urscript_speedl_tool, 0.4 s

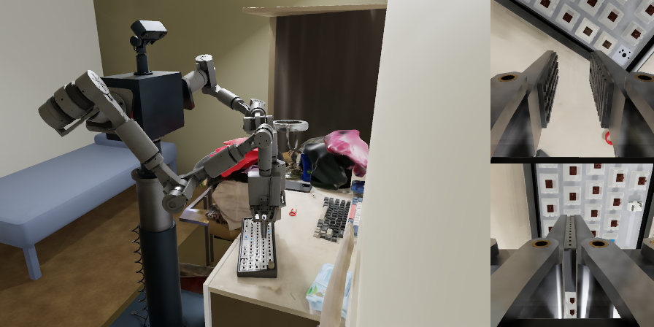R 59 578 954, 1 100 0, -100 1 4, 0. L 104 580 1077, 8 100 -1, -50 5 86, 23. Camera 639, 0 34 94, 100 0 0

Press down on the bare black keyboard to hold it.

speedl(in_tool([0.002, 0.005, 0.002, 0.00, 0.00, -0.01]), a=5) # right
rq_move(255) # right
speedl(in_tool([0.005, -0.003, -0.004, 0.00, 0.00, 0.00]), a=5) # left
rq_move(180) # left
